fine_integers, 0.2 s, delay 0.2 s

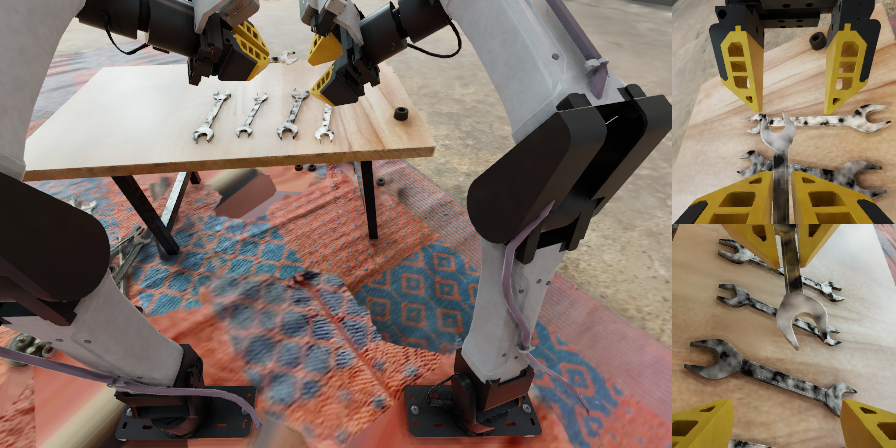R 377 21 370, 19 82 -54, 89 8 44, 52. L 356 97 402, 42 -79 -45, -84 -16 -51, 8. Camera -88 -3 554, 66 -1 -75, -1 -100 1
37722,2057,36996,-14397,-20083,-12519,5231,35566,9684,40223,16533,-18589,14879,824

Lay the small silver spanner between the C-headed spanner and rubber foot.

36990,5452,38822,-12789,-20543,-13289,5264,35782,9795,39842,16438,-18891,14811,0
